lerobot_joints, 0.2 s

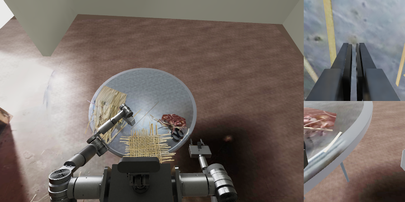R joints 61 -74 -76 -118 28 25 -6, 369 -427 65, 92 -1 -40, -3 -100 -2, 80. L joints -131 -99 140 -69 -26 100 -10, 557 145 24, 3 -3 -100, -66 -75 0, 3. Camera -93 -40 1353, 56 -2 -83, -2 -100 1
{"right_j1.pos": 61.1, "right_j2.pos": -73.8, "right_j3.pos": -76.1, "right_j4.pos": -118.1, "right_j5.pos": 28.0, "right_j6.pos": 25.5, "right_j7.pos": -6.3, "right_grip.pos": 100, "left_j1.pos": -131.0, "left_j2.pos": -98.8, "left_j3.pos": 140.0, "left_j4.pos": -69.0, "left_j5.pos": -25.7, "left_j6.pos": 99.5, "left_j7.pos": -9.8, "left_grip.pos": 4}

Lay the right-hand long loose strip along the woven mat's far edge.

{"right_j1.pos": 61.2, "right_j2.pos": -74.2, "right_j3.pos": -76.1, "right_j4.pos": -118.4, "right_j5.pos": 27.8, "right_j6.pos": 25.9, "right_j7.pos": -6.3, "right_grip.pos": 100, "left_j1.pos": -132.0, "left_j2.pos": -100.5, "left_j3.pos": 140.4, "left_j4.pos": -66.6, "left_j5.pos": -25.5, "left_j6.pos": 98.7, "left_j7.pos": -10.1, "left_grip.pos": 22}
